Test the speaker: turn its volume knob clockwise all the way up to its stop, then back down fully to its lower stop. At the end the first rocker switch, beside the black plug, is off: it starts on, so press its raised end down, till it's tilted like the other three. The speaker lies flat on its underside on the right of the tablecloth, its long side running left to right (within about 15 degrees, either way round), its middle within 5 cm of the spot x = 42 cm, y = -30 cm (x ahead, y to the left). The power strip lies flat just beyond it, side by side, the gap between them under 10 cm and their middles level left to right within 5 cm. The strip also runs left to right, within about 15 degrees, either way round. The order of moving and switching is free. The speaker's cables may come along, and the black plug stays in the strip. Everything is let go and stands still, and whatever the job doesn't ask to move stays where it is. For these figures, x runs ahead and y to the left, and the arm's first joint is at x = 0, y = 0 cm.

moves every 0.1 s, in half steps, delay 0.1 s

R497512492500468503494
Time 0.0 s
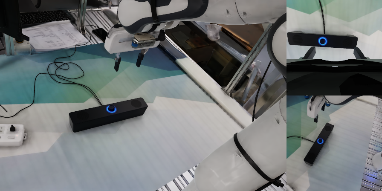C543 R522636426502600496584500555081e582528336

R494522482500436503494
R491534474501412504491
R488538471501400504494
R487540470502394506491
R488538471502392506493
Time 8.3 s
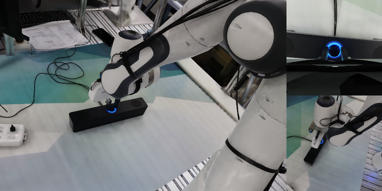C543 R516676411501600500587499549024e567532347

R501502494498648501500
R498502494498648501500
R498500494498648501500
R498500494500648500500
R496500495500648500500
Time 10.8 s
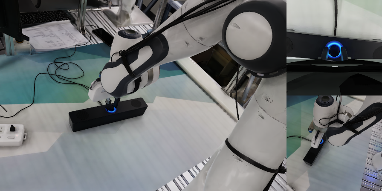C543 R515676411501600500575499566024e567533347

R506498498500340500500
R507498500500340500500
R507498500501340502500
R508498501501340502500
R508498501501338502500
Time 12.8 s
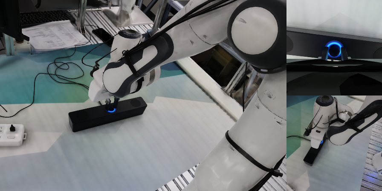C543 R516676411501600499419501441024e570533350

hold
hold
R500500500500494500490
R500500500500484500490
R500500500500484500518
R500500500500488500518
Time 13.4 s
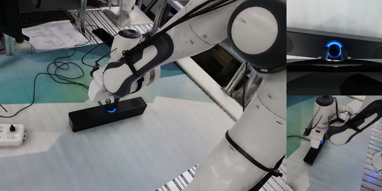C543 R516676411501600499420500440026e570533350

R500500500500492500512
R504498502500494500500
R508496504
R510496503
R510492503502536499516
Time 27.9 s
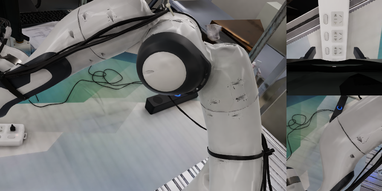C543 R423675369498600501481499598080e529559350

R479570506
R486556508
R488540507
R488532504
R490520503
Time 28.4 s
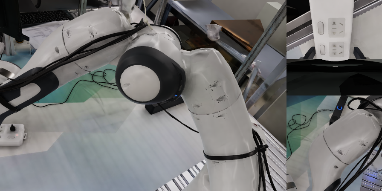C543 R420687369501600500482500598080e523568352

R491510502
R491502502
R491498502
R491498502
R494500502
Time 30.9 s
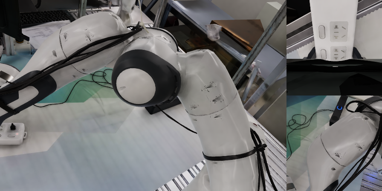C543 R419689369500600501482499598070e522570352

R500498500500500500460
R500498500500500500460
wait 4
R501482502
R501466502
R530432520
R556400538
R604400564499496498490
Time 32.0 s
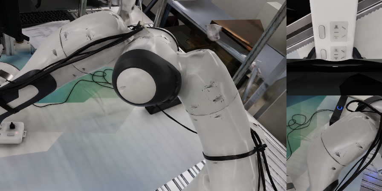C543 R418687370499600501482499598070e523569352

R646412583498490497490
R676438587495482496490
R688460586493478498490
R688474579494476499490
R684478571494476502490
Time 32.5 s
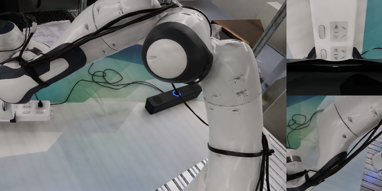C543 R439678390501600503477498597070e536556357

R678478566494476502490
R674474564495476504490
R672472565495476504490
R671472566496476505490
R669474568496476505490
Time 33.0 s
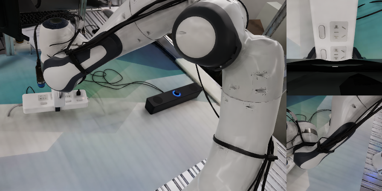C543 R468678409502600502464499593070e550547362

R668474569496476505490
R665476568496476505490
R662476571496476505490
R660476572498476504490
R658478573499476506490
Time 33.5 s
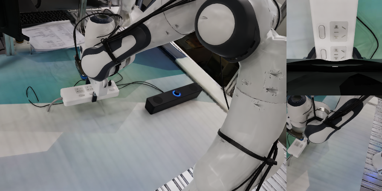C543 R497677427502600500452501588070e562542365

R656478573499482506490
R654480574499488506490
R653480572499492506490
R650480575499494506490
R646480577499496506490
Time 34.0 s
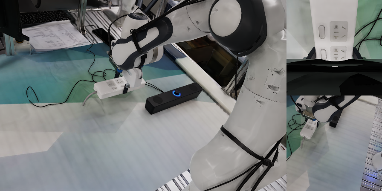C543 R525677446502600500445501584070e572541368

R642480581499496506490
R640482585499498506490
R636486587499498506490
R630498585496498505490
R623508583496496505490
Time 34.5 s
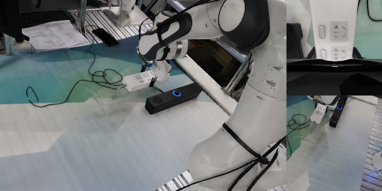C543 R554675463503600502445500584070e581542373

R599524568495496506490
R578538556495496506490
R546546538495496506490
R524550525495496506490
R507546512498498507490
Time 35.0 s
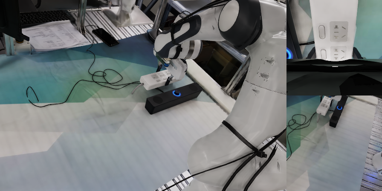C543 R573681475503600501445501583070e586548381

R499538508498498507490
R498528507500498507490
R499520506502498506490
R501508504502498506490
R501500504502498506490
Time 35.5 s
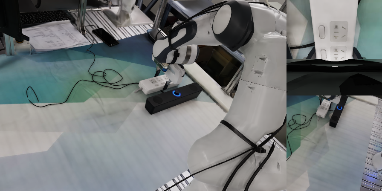C543 R573689476502600500445502583070e586553386

hold
hold
R502498496501498504514
R506498491501498504512
R504486489501498504510
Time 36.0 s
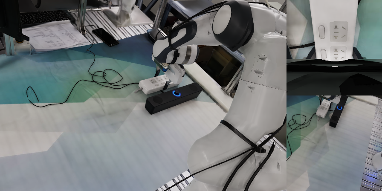C543 R573689476502600500444501583075e586553386

R505476486
R505456486
R504438485
R504424482
R502416476496500505500
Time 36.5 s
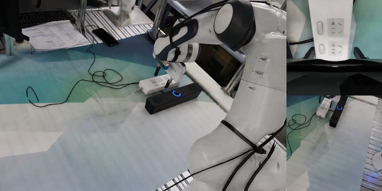C543 R573685478502600502444500583080e587552384

R510416477495500506500
R520422477495498506500
R538442484493498508460
R553462490492498509460
R560480497490498510460
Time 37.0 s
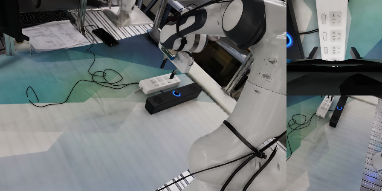C543 R577672479501600503444499583057e588547379

R562492503490498510460
R559496508490498510466
R555502513491498512484
R549516515491498512500
R548526517491498512500
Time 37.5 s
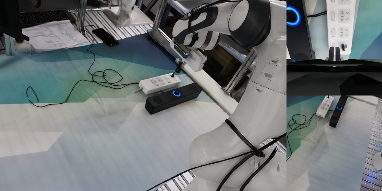C543 R590670482499600500445500583000e593547380

R532542509493498510500
R516554505494498509500
R502554499493498508500
R493550498496498508500
R490532500498498507500
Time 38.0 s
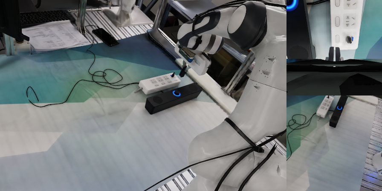C543 R597677484497600497445501583000e596552384

R490516500499498506500
R492506499499498506500
R492500499500498507500
R493500498499498506500
R492502496499498506500
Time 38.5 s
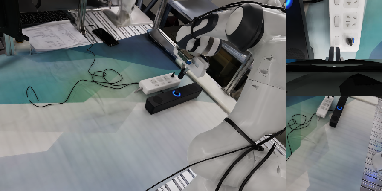C543 R597680484497600496445501583000e596554386

R491502494499498506500
R491502494499498506500
R492504493499498506500
R492504493499498506500
R492504493499498506500
R492504493499498506500
R492504493499498506500
R492502493
R495502494
R498500494
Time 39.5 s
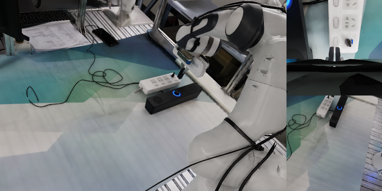C543 R596680484496600496444501583000e596554386

R499500496
R501500494
R501500494
R501500494
R499500496
R499500496
R499500496
R501500494
R501500494
R501502494
R500504493
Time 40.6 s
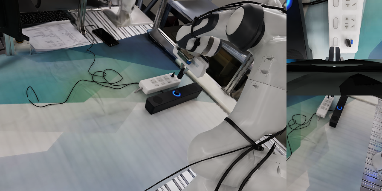C543 R596680484495600496444500583000e597554386

R500508493
R498508491
R498510494
R499510496
R500510497
R500510497
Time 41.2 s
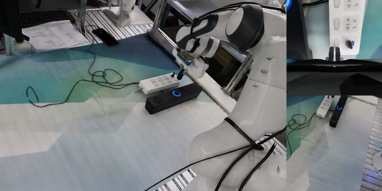C543 R596681484494600496444500583000e597555387

R500510497
R500508497
R500508497
R500508497
R500510497
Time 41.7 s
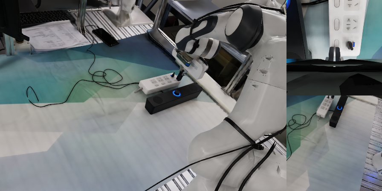C543 R596683484494600496444500583000e597555387

R500512497
R500512497
R500510497
R500510497
R500510497
R500510497
R502510496
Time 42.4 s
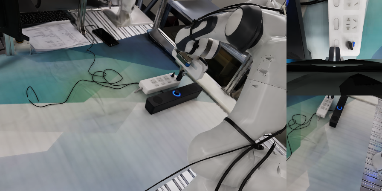C543 R596683484494600496444500583000e597555387

R501508494
R501508494
R501494494
R501478494
R501450494
R504424495
R507400492502500496500
R509384488
R512378483501500494537
R513380478501500492537
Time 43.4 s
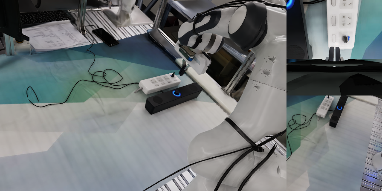C543 R596673486495600499444498583005e597552384

R518386474501500492540
R521390471500500490540
R518418471498502491538
R517444472497502492522
R515468474497502492507
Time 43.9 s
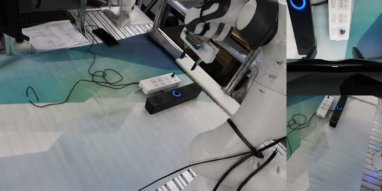C543 R597657486497600502444496583077e596545377

R515480476495500494500
R514484479495500494500
R514480482497500492500
R512480483497500492500
R512478483497500492500
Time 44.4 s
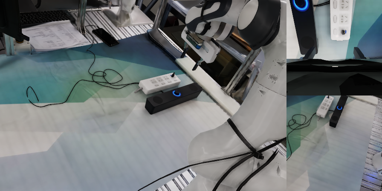C543 R598657485497600502444497583080e596544375

R512478483497500492500
R514478485497500492500
R514478485497500492500
R514478485497500492500
R514478485497500492500
R514478485497500492500
R509480486498502494500
R506484488
R501490492
R498496494
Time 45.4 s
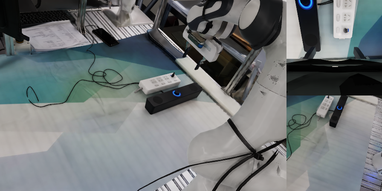C543 R599654484499600501443499582080e595543374

R498500494
R498502497
R498500497
hold
hold
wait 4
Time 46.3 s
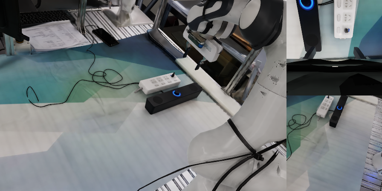C543 R600654483499600501444499583080e595543374

hold
hold
hold
hold
hold
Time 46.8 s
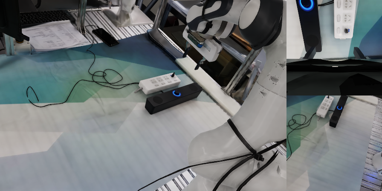C543 R599654483500600501444499583080e595542373

hold
hold
hold
hold
hold
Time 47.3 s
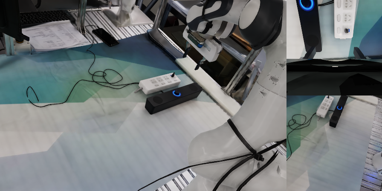C543 R599654483500600501444499583080e595542373

done
